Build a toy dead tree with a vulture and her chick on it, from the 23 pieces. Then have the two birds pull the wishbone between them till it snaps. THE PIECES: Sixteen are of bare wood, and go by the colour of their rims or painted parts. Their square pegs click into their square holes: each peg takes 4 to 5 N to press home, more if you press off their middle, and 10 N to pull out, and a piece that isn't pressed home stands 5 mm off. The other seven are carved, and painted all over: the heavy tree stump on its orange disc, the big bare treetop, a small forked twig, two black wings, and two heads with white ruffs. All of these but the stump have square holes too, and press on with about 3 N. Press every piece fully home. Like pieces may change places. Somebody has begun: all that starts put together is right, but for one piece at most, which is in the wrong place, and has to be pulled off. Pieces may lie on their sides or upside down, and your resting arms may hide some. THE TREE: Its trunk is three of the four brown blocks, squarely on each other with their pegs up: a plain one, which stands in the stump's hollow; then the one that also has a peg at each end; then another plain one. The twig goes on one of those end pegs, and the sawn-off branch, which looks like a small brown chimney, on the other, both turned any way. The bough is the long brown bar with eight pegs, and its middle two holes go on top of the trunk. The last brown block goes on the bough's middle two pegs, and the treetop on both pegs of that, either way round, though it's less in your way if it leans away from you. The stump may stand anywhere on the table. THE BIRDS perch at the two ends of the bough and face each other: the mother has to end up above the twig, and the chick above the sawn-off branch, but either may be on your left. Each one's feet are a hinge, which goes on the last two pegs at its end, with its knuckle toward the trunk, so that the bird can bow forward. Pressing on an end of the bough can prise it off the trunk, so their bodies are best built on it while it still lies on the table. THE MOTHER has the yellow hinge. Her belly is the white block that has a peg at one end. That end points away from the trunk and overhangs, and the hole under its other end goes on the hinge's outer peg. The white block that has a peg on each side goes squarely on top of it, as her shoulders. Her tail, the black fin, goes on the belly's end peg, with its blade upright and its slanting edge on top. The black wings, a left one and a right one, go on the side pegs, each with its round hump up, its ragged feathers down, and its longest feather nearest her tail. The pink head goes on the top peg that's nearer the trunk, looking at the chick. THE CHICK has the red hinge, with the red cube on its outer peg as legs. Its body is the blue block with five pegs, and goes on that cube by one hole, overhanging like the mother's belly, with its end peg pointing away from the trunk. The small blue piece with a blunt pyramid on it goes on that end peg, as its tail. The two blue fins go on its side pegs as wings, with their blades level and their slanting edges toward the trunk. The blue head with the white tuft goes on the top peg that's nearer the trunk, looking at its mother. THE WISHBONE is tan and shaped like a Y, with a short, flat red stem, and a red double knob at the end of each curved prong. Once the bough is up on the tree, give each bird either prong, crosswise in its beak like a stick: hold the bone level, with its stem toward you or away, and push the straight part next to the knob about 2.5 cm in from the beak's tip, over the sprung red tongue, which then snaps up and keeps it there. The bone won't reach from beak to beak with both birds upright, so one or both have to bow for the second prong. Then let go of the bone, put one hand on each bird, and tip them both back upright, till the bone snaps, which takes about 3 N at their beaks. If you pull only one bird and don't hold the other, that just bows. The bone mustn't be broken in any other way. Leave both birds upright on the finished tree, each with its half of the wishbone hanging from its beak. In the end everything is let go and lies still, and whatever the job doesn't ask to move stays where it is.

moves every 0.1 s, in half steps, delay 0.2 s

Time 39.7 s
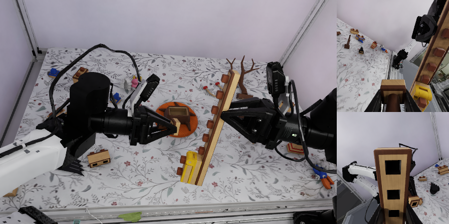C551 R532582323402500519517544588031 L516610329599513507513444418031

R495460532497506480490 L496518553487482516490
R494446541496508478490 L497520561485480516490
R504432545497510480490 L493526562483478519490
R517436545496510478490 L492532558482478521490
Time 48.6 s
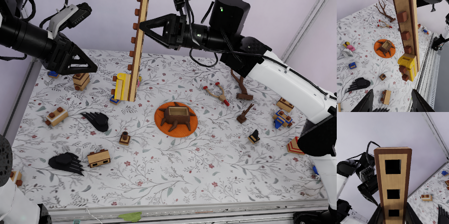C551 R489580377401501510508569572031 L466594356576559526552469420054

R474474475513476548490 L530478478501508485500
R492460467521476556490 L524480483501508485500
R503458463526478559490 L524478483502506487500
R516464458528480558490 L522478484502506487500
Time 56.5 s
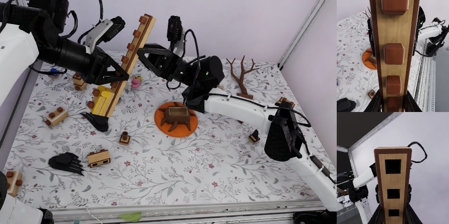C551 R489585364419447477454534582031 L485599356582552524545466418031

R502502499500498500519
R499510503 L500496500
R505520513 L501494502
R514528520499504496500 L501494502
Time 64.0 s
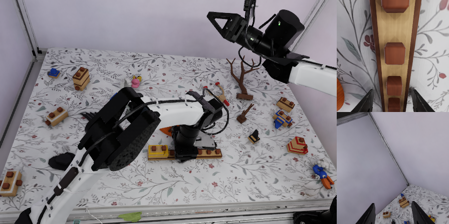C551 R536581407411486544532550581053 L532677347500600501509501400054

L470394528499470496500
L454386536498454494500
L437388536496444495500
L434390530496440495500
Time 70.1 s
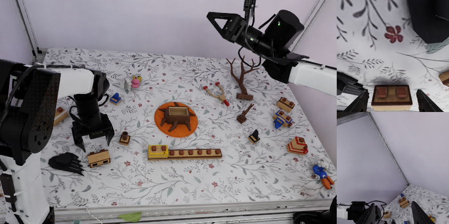C551 R536581407411486544532550581053 L464672347511597480592497538068

L504524482492502503500
L502524482492502503500
L501522480492502501500
L500520483492502501500
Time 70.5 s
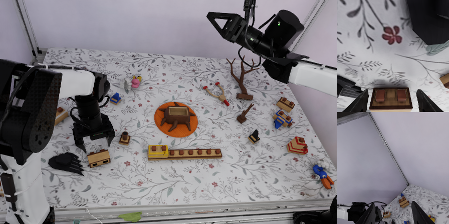C551 R536581407411486544532550581053 L465673347511597480593497538068

L501512491
L501504497
hold
hold
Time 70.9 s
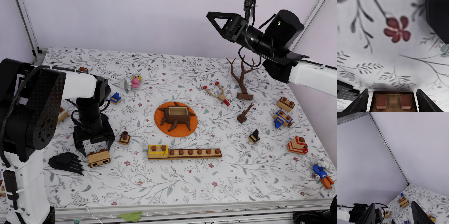C551 R536581407411486544532550581053 L465676345511597476593499537068

hold
L500498500500500500465
L500498500500500500465
L500498500500500500478
L500498500500502500489
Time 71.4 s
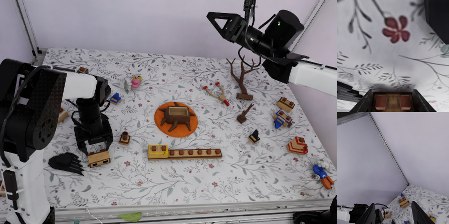C551 R536581407411486544532550581053 L465676345511597476593499537051

L500498500500500500489
L500498500500500500489
L500484500
L501470502
L501442508503504503490
L505416519508506504490
L512394545522514509490
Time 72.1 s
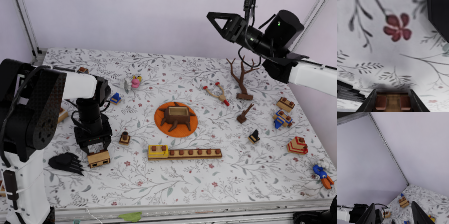C551 R536581407411486544532550581053 L465675344510596475593500537045

L512386562533520514490
L515396571538524518490
L514408574542524521490
L515428575542524523490
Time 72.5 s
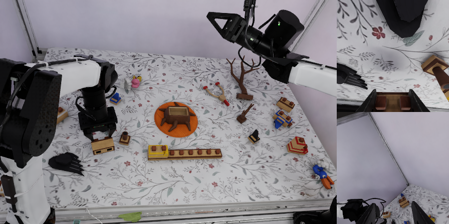C551 R536581407411486544532550581053 L469663352508599485595497531045

L517440577547524523490
L523446585551522522490
L531452595554522521490
L539448605560520518490
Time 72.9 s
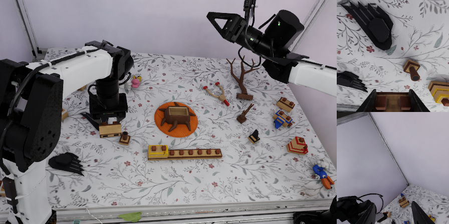C551 R536581407411486544532550581053 L474654360499600501598501519045

L545448611563520515490
L553452610565518515490
L557452609565516515490
L542458591553508510490
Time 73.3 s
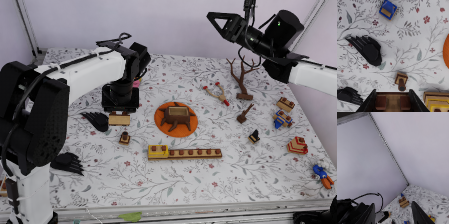C551 R536581407411486544532550581053 L481650369493597522600505509045

L546456590554506508490
L550450590556506507490
L540450579549504506490
L553446576553504506490
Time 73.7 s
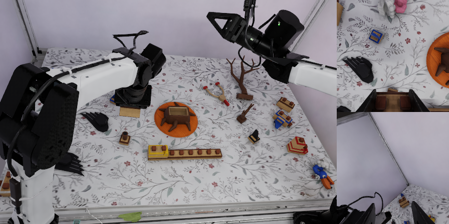C551 R536581407411486544532550581053 L488648378492591541600508503045

L560442578557504505490
L547446570552500502490
L559442568556500501490
L562440565558498500490
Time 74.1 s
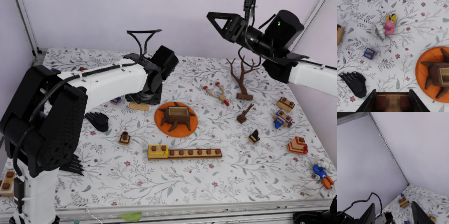C551 R536581407411486544532550581053 L497645384492582557599510499045

L548448557551498500490
L560450548552498498490
L563446545558494496490
L545452541550492497490
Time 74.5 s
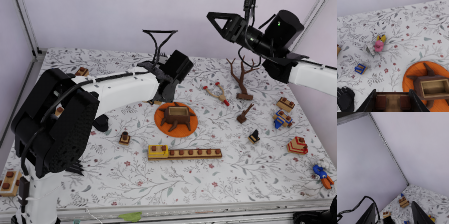C551 R536581407411486544532550581053 L507641389495570571599510497045

L557458533553492493490
L561458527556490490490
L569476519561488486490
L574492509561486482490
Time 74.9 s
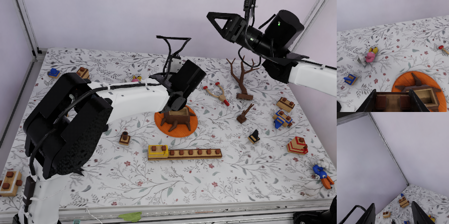C551 R536581407411486544532550581053 L516639391497557582600509497045

L548490508551486483490
L528488507546484481490
L515478507543484478490
L510480505540484477490
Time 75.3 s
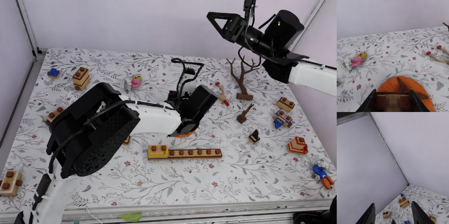C551 R536581407411486544532550581053 L528645389499541591600507498045

L506480504532486482490
L505486502527488486490
L499484504523488487490
L494488507521488488490
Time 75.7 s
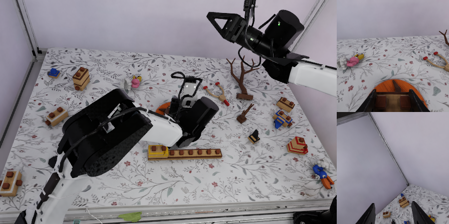C551 R536581407411486544532550581053 L531647388499531595600502501045

L491496505516488492490
L493492505514490493490
L493488505514490493490
L493486505512492493490
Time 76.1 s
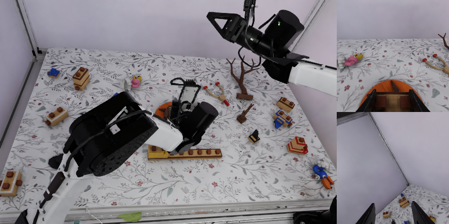C551 R536581407411486544532550581053 L531649388498527596600499502045

L491490505512492493490
L491492505511492494490
L491492505511492494490
L491490505509492495490
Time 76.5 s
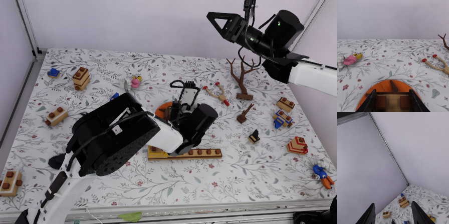C551 R536581407411486544532550581053 L532650388498525597600498503045

L491488505511492494490
L491486503511492494490
L491486503511492494490
L491486503509492497490
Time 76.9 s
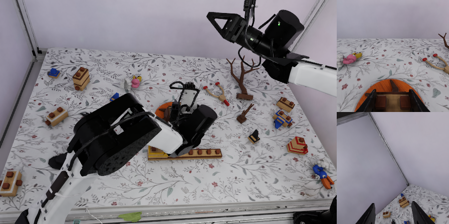C551 R536581407411486544532550581053 L532651388498525597600498503045

L491484505509492497490
L491484505509492497490
L493484505509492495490
L495486504507494495490
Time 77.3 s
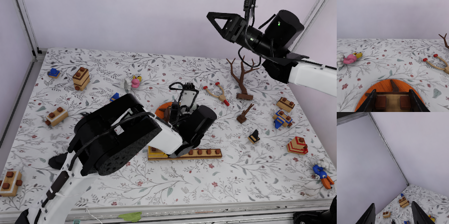C551 R536581407411486544532550581053 L531651388497524597600498504045

L497490503
L501494502
L502498499
hold
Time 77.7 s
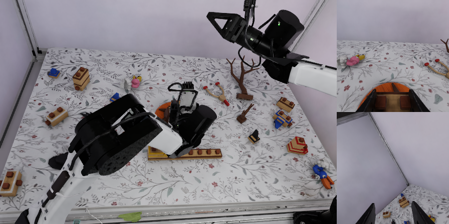C551 R536581407411486544532550581053 L530650389494521598600496507045

hold
L502506499
L504512499499502503490
L504514499
L502516499
L502510499
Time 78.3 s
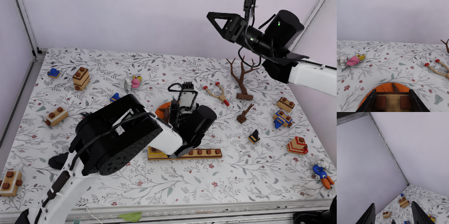C551 R536581407411486544532550581053 L530650389494521598600496507045

L502506499
L502506499
L502508499
L499508498
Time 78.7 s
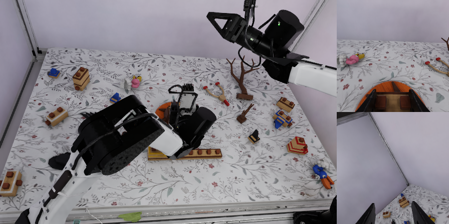C551 R536581407411486544532550581053 L530652389494521598600497507045

L499508498
L499506498
L499506498
L499508498
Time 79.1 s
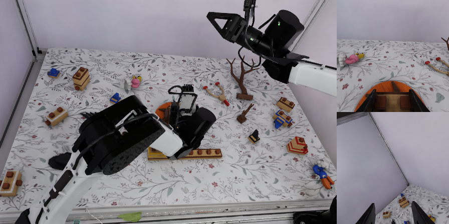C551 R536581407411486544532550581053 L531652389494521598600496507045

L499510498
L499518496497502503490
L499524496495502504490
L496530495492502507490
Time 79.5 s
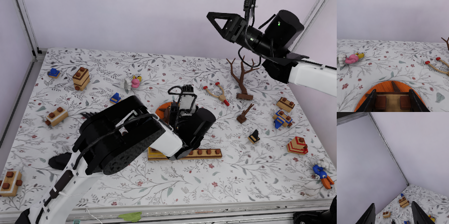C551 R536581407411486544532550581053 L530653389494521598600497507045

L493538492490502512490
L488548490487496516490
L483556487486490520490
L479558489484490521490
L474560488485492523490
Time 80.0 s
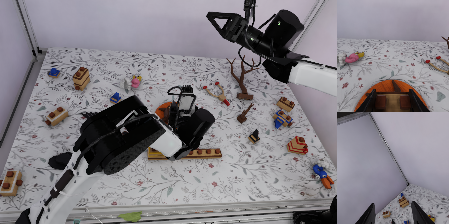C551 R536581407411486544532550581053 L530653389494521598600497507045

L477562489482504521490
L477562489482514521490
L480564486482512521490
L487562483480510522490
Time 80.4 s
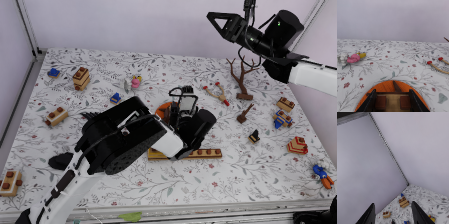C551 R536581407411486544532550581053 L530653389492520598600497508045

L489560487478500521490
L488558491475494520490
L489558498473496520490
L487556500472498517490
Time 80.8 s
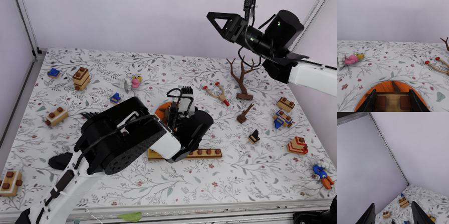C551 R536581407411486544532550581053 L530653389495519598600497506045

L489558500475500513490
L492558501478502510490
L495556498481504507490
L497558497483504506490
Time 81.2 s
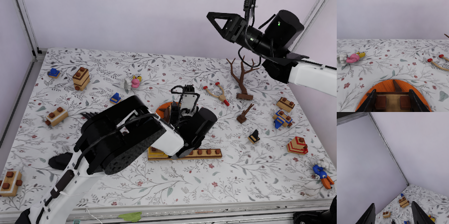C551 R536581407411486544532550581053 L531654389492523597600500508045

L498546501486504503490
L499534503489502500490
L499534503489502500490
L499534503489502500490
L499534503488502502490
L501536502488502502490
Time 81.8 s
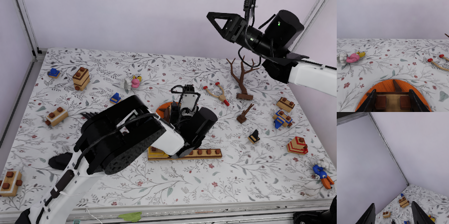C551 R536581407411486544532550581053 L531654389492523597600500508045

L500532500489502504490
L500512500494502502490
hold
L497496499
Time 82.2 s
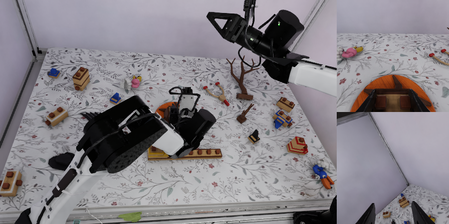C551 R536581407411486544532550581053 L531659390493527596600500507045

L499496498
L499496498
L497496499
L497496499
L497496499
L499496498
L499496498
L499496498
R500500500500500500485 L501498497500502500524
R500500500500500500485 L505502496500502500524
R500500500500500500490 L505500496502500499519
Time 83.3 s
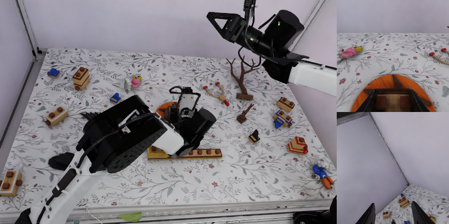C551 R536581407411486544532550581050 L531659390494528596600500507047

L504494499
L507482489506498493500
L508478476506498493500
L499462468503498497500
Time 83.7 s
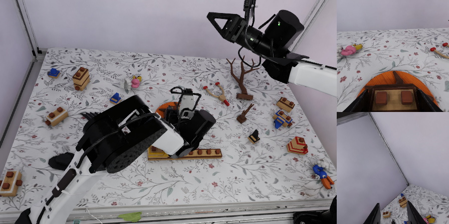C551 R536581407411486544532550581039 L530661389494531595600504505068

L490444466502498499500
L471432498497496503500
L453430534493494505500
L444434561492494507500
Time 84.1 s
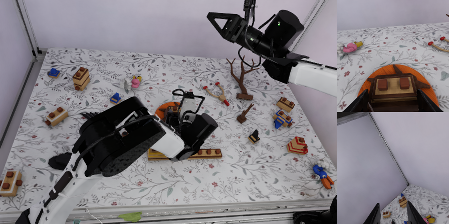C551 R536581407411486544532550581039 L530660384495534594600507502068

L456446561495496504500
L461448561495500504500
L464450558491504505500
L462446565491508505500
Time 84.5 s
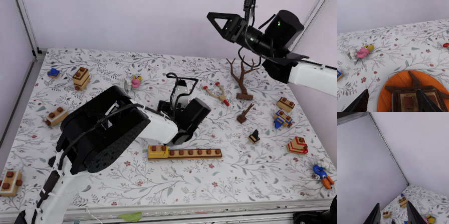C551 R536581407411486544532550581039 L520656389489542590599514505068

R490508497501500497500 L448444572489506504500
R483514495501498496500 L440444575489506504500
R476520492500498494500 L444446569491508503500
R468534493500498487500 L447448564490510502500
